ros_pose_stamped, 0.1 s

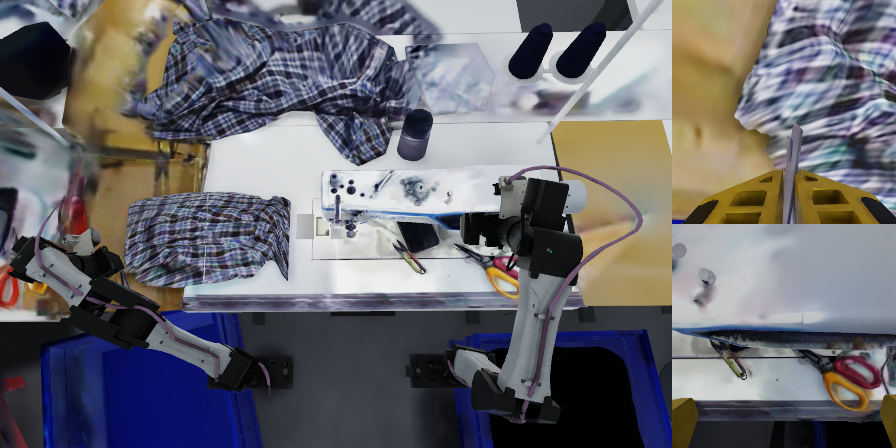R 276 -288 315, 48 2 -88, 1 -100 -1, 94. L 249 583 86, 22 -24 -95, 45 -83 31, 5. Camera -3 15 1140, 32 2 -95, -1 -100 -2
right_pose: {position: {x: 0.2765, y: -0.2880, z: 0.3149}, orientation: {x: -0.969, y: -0.005, z: -0.247, w: 0.007}}
right_gripper: {position: 0.0944}
left_pose: {position: {x: 0.2487, y: 0.5832, z: 0.0860}, orientation: {x: 0.954, y: 0.250, z: 0.078, w: 0.144}}
left_gripper: {position: 0.0050}

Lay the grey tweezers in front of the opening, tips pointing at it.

right_pose: {position: {x: 0.2765, y: -0.2879, z: 0.3149}, orientation: {x: -0.969, y: -0.005, z: -0.247, w: 0.008}}
left_pose: {position: {x: 0.2410, y: 0.5416, z: 0.1000}, orientation: {x: 0.981, y: 0.124, z: 0.044, w: 0.140}}
left_gripper: {position: 0.0000}
